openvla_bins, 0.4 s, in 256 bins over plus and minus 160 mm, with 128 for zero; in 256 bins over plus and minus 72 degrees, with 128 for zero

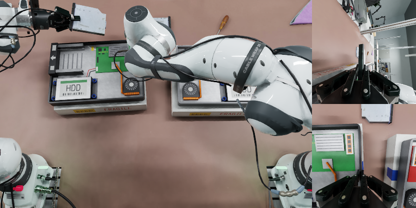R -58 -148 1065, 1 36 93, 100 -6 1, 8. L -334 -355 1043, 91 -13 40, 34 -35 -87, 18. Camera 1042, 0 -35 -94

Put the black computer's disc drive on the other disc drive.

128 128 128 128 128 128 0 164 118 136 128 126 129 0
